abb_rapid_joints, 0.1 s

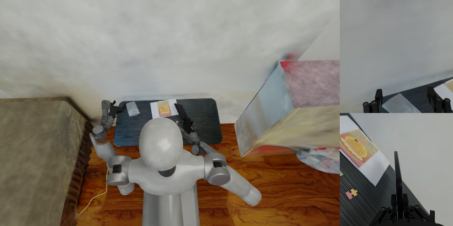R joints -22 41 -30 -124 -22 22 -15, 399 -120 92, 94 29 -20, 34 -56 75, 9. L joints 4 11 -31 -126 -2 49 -47, 461 324 226, 93 -25 -26, -26 -97 3, 70. Camera -146 -24 1228, 47 1 -88, -1 -100 -2
T_ROB_R: MoveAbsJ [-21.8,41.1,-30.0,-124.2,-21.7,21.6,-15.4], vmax, fine, tool0;
T_ROB_R: g_MoveTo 8.8;
T_ROB_L: MoveAbsJ [3.6,10.8,-30.7,-125.8,-1.8,49.4,-47.4], vmax, fine, tool0;
T_ROB_L: g_MoveTo 70.4;

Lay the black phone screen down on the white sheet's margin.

T_ROB_R: MoveAbsJ [-8.5,37.6,-41.4,-120.3,-38.9,36.3,-8.1], vmax, fine, tool0;
T_ROB_R: g_MoveTo 0.0;
